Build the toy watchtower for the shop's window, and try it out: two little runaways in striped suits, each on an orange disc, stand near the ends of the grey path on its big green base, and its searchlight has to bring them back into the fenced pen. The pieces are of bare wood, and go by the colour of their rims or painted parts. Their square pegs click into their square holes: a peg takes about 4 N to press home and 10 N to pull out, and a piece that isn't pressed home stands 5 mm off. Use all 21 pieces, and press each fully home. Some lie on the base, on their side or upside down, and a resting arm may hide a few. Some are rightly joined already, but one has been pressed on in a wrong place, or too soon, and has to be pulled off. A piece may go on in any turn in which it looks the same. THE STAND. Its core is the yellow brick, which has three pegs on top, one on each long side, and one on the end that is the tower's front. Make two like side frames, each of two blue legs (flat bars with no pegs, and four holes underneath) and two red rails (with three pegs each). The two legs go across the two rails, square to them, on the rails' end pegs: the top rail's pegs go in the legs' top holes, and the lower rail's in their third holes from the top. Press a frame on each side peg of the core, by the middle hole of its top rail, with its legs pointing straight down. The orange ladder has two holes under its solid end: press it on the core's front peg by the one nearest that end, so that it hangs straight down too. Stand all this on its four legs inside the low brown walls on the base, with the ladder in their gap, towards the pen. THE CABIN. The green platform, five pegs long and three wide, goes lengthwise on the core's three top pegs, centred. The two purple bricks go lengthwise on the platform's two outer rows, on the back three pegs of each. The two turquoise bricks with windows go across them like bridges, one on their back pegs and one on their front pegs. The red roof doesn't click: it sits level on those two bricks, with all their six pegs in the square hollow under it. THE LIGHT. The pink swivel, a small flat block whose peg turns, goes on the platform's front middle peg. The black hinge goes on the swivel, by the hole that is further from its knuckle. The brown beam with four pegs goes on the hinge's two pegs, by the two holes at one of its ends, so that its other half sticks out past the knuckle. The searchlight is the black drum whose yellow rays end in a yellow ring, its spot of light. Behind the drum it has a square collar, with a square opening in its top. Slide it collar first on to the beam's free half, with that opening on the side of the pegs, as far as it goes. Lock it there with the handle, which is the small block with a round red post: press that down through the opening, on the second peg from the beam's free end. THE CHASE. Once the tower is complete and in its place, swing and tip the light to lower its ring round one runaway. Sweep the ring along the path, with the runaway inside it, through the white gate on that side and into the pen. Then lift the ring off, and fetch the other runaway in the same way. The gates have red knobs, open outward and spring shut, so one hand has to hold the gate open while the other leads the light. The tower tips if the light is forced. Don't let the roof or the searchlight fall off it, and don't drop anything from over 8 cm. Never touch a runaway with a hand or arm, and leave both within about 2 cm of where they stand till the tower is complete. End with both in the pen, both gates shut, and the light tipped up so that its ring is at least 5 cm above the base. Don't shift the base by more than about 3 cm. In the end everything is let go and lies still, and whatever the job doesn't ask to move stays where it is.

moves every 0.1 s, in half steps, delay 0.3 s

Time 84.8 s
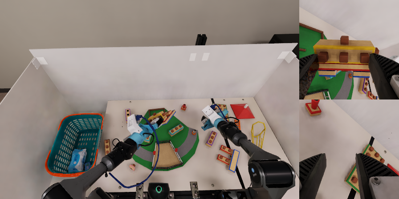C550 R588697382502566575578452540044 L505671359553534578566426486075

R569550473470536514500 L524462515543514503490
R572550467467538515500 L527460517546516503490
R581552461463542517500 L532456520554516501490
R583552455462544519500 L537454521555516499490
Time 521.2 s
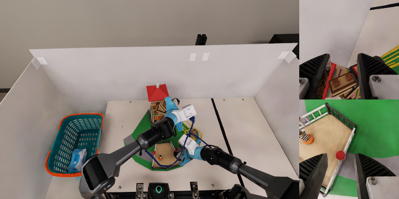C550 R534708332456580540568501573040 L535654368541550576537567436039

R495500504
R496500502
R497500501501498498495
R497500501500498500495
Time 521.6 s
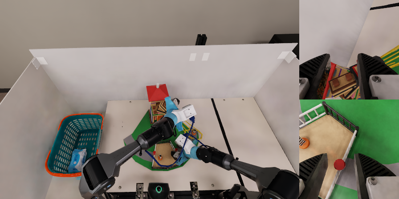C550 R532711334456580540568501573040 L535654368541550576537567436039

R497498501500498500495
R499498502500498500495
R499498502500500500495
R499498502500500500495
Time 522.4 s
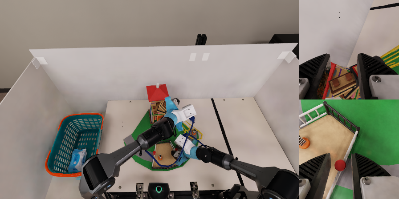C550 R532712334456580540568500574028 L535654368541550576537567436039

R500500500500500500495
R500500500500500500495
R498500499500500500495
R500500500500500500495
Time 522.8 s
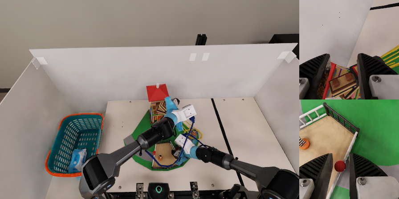C550 R531711334456580540568500574023 L535654368541550576537567436039

R500500500500500500495
R500500500500500500495
R500500500500500500495
R500500500500500500495
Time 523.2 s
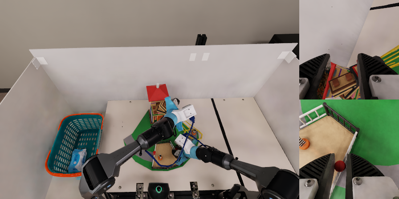C550 R532711334456580540568500573016 L535654368541550576537567436039

R500500500500500500495
R508500503498508499508
R514500504495518497500
R522500507494526494500
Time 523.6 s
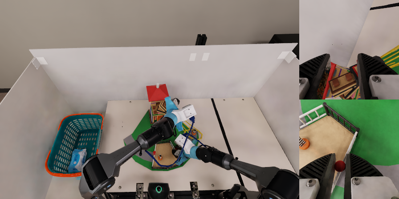C550 R532711334456580540568500573015 L535654368541550576537567436039

R526500507494530494500
R530500505493532496500
R531500503492530495500
R531502500492530495500
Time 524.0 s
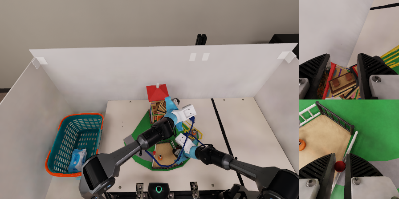C550 R533712335462582542574500567015 L535654368541550576537567436039

R531502500491530492500
R532502499490530494500
R531502496490530494500
R529502495492528495500
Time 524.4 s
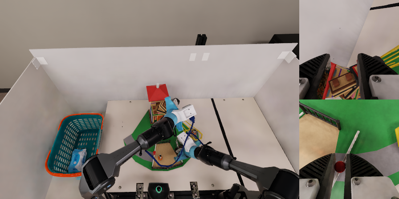C550 R538712336471585544584500554015 L535654368541550576537567436039

R529502492492528495500
R530502490490528496500
R528502489489528495500
R527502486489528495500
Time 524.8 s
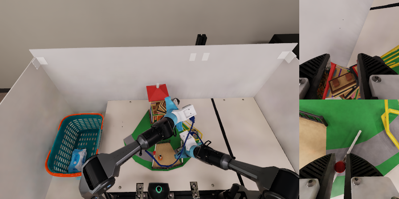C550 R542712336481588544592500539015 L535654368541550576537567436039

R526502485489528495500
R527502484489528498500
R525502483489526498500
R524502480489526498500
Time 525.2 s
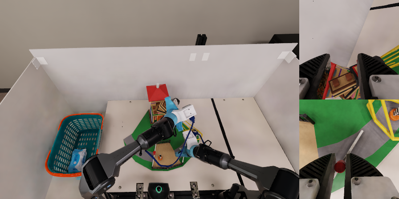C550 R546712335490590542597500523015 L535654368541550576537567436039

R527502479488528497500
R525502478487528499500
R522500476488528500500
R520500475488526500500 L498510499497510493500
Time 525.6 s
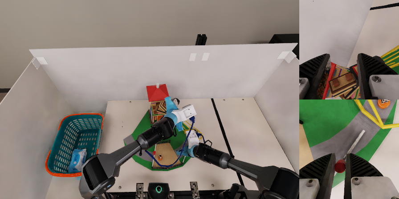C550 R549712333496592539600500509015 L535654368541550576537567436039

R520500475487526501500 L497522498493522484500
R524500465485532502500 L496530495495528473500
R527500458482540503500 L501530491501530465500
R521500463485530502500 L503530492510520461500
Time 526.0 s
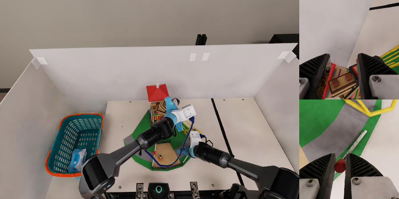C550 R553712331502594534600500494015 L535656368543550575536566434039

R514500474490518501500 L503528495519512458500
R505500484494506501500 L506524499528498463500
R503500488 L505514508537486471500
R502500489 L503504518539474480500
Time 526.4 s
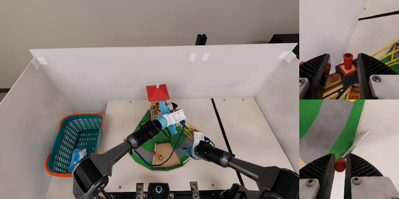C550 R556712327506596527597500477015 L534665367561544566536559428039

R502500489 L503506521537470486500
R502500489 L508504529529474495500
R503500492 L509500534520478498500
R500500496 L512498534512482500500
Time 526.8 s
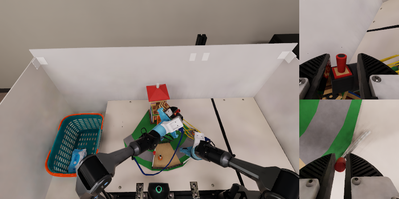C550 R556712326506596526597500476015 L536668367563522575549564441039

L512494526510486499500
L507492516508492498500
L502494508506494499500
L501494503
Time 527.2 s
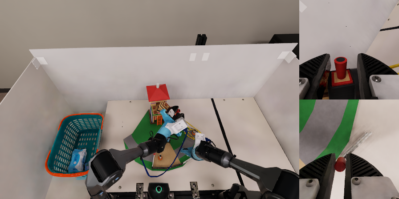C550 R557712325507597525597500475015 L538670372554514583555569453039

L500494500
L500494500503498499495
L501494498503498499495
L501496498501500498495
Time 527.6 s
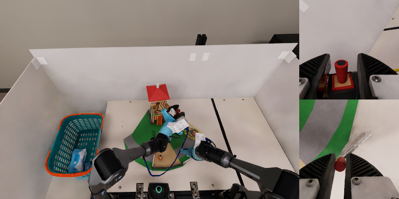C550 R557712325507597525597500475015 L539670374552512584556570455039

L502496501501500498495
L500498500501500498495
L500500500501500498495
L500500500500500500495
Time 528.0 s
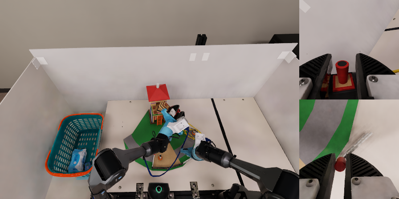C550 R557712325507597525597500475015 L539669374552512585556570456033

L501502498500500500495
L501502498500502500495
L501502498499502502495
L500502500500500500495
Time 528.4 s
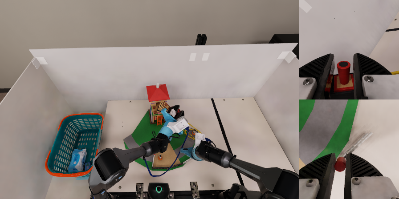C550 R557712325507597525597500475015 L538669374551511585557570457026

L500502500499500502495
L500502500499500502495
L500502500499500502495
L500502500499500502495
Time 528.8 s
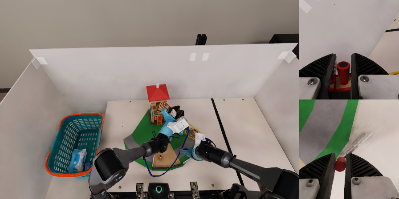C550 R557712325507597525597500475015 L539669374552511585557570457019

L500502500499500502495
L502502504501498503508
L504504509501494503500
L504502512501492503500
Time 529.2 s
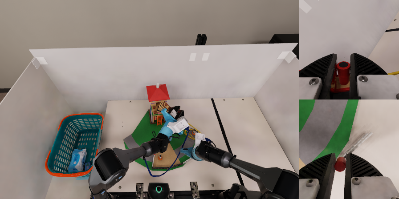C550 R557712325507597525597500475015 L539669374552511585557570457018

L505502515502492504500
L505506508505494508500
L505508503508498510500
L503510499509500513500
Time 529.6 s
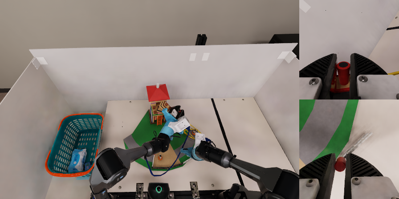C550 R557712325507597525597500475015 L539669375550512586556571458018

L503510499510502514500
L503508499508502510500
L501506498506502506500
L501504498
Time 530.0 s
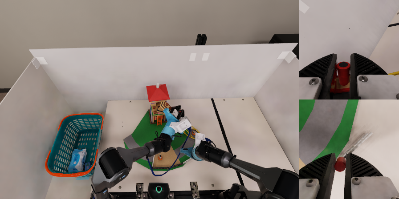C550 R557712325507597525597500475015 L540670376548512587552576461018

hold
hold
hold
hold
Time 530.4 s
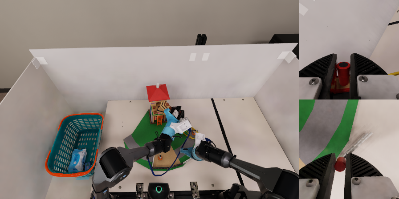C550 R557712325507597525597500475015 L540671375548511587551577462018

hold
hold
hold
L495500497500502500500
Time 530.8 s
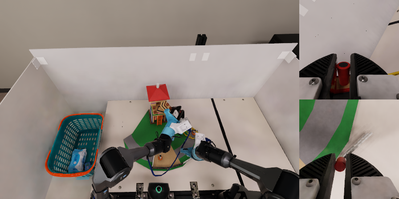C550 R557712325507597525597500475015 L540671375548511587550578463018

L491500492500506500500
L491500487499508502500
L491502485499510502500
L489502479499514502500
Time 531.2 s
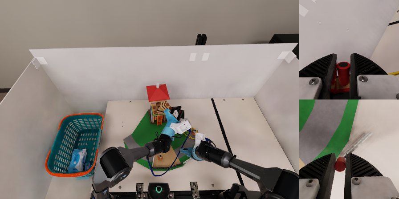C550 R557712325507597525597500475015 L540671375549510587550579463018

L485502474497516501500
L486502470496518502500
L483502470496518502500
L482502472497518501500
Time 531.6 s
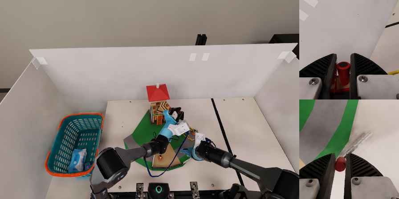C550 R557712325507597525597500475015 L539671373554509583546580461018

L482502472497518501500
L479502473496518500500
L478502475496518500500
L475502475496516500500
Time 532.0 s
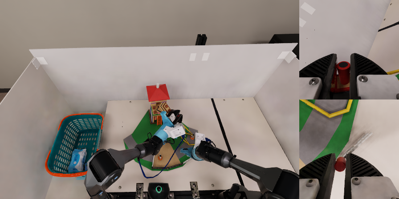C550 R557712325507597525597500475015 L537671368563509577541580457018

L474502477497516501500
L473502479497516501500
L473502479497514501500
L472500480497514501500
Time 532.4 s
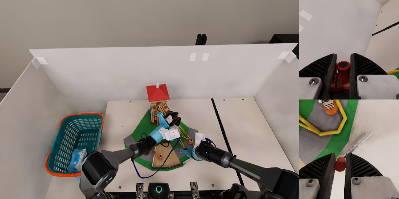C550 R557712325507597525597500475015 L535671364571510570536580453018

L470502481496514500500
L468500483496514500500
L468502483496514500500
L466502486496514500500
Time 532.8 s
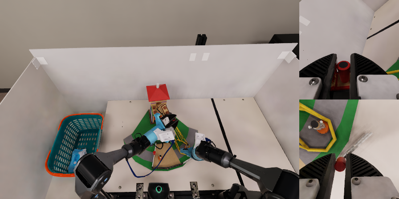C550 R557712325507597525597500475015 L531671361577510563531581450018

L466502486496514500500
L475500491497508498500
L475500494496506500500
L476500497497506501500
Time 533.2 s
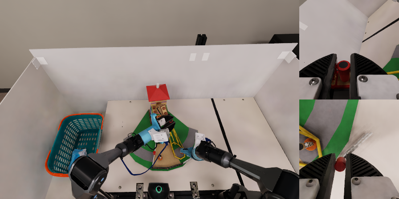C550 R557712325507597525597500475015 L527671358583511554524581446018

L474500496496506500500
L474500496497506498500
L473500497497506498500
L473500497496506500500
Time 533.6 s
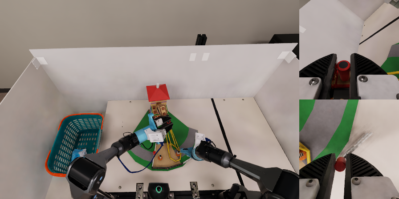C550 R557712325507597525597500475015 L524671357586511550522580445018

L478500501
L485500502
L491500504
L492500505
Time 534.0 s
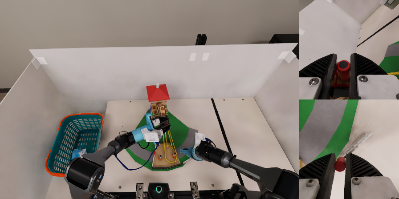C550 R557712325507597525597500475015 L521671355589511545519580443018

L492500505
L492500505
L492500505
L492500505
L495500504
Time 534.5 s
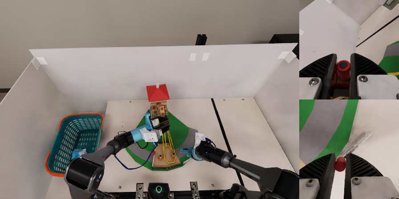C550 R557712325507597525597500475015 L521671355589511544519580442018

L495502504
L498502503
L498500503
hold
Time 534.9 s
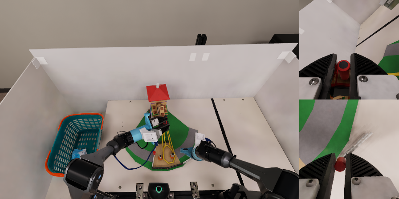C550 R557712325507597525597500475015 L520671355589512545519579442018

L498502503
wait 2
L507494507492494495500
L515486510483488489500
L514480511472488485500
L506476513465490480500
L502472515463494477500
L498468518463494477500
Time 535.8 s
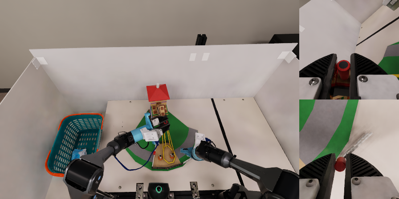C550 R557712325507597525597500475015 L521670356587512547522576439018

L497466519464494478500
L494468520464494478500
L495468523466492479500
L494470525466492479500
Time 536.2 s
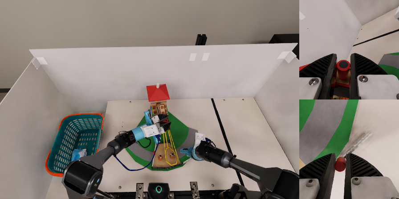C550 R557712325507597525597500475015 L521667358586513549534556425018

L493472526465492480500
L492476528465494480500
R500500500500500500535 L492482524477496488522
R500500500500500500535 L495488516490496494522
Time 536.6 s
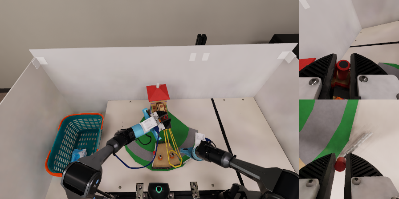C550 R557712325507597525597500475015 L521664360586513549542538417018

R502500501500500500523 L498490511499498497513
R505498503501500498506 L505488503
R505500503 L506486501
R503500502 L507486500
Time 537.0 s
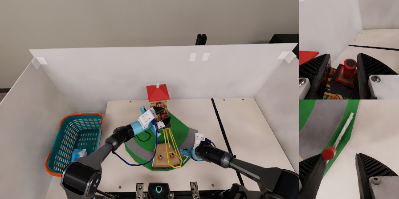C550 R556712324506597524597500475049 L519663363585515551547523415039

R503500502 L507486500
R501492498 L509476494
R499484494 L511466486
R497468486 L512442477
